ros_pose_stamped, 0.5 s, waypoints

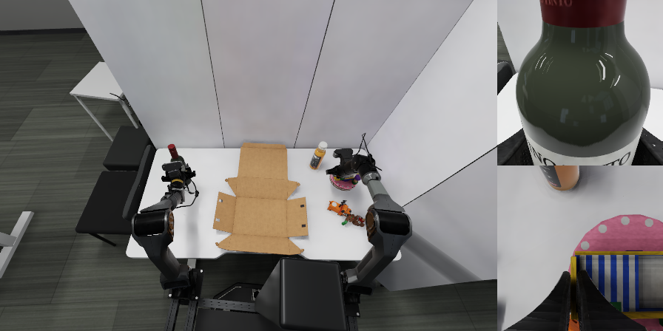R 447 -324 153, 36 9 -93, 14 -99 -4, 4. L 460 392 160, 89 20 -42, 22 -98 0, 60. Camera -83 47 1022, 55 3 -84, 3 -100 -1
right_pose: {position: {x: 0.4468, y: -0.3242, z: 0.1534}, orientation: {x: -0.980, y: -0.064, z: -0.184, w: 0.034}}
right_gripper: {position: 0.0040}
left_pose: {position: {x: 0.4603, y: 0.3915, z: 0.1597}, orientation: {x: -0.838, y: -0.091, z: -0.535, w: 0.060}}
left_gripper: {position: 0.0603}

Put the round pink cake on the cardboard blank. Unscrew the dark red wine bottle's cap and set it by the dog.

right_pose: {position: {x: 0.4555, y: -0.3306, z: 0.1715}, orientation: {x: -0.974, y: -0.068, z: -0.216, w: 0.021}}
right_gripper: {position: 0.0000}
left_pose: {position: {x: 0.4659, y: 0.3968, z: 0.1875}, orientation: {x: -0.812, y: -0.094, z: -0.571, w: 0.069}}
left_gripper: {position: 0.0196}
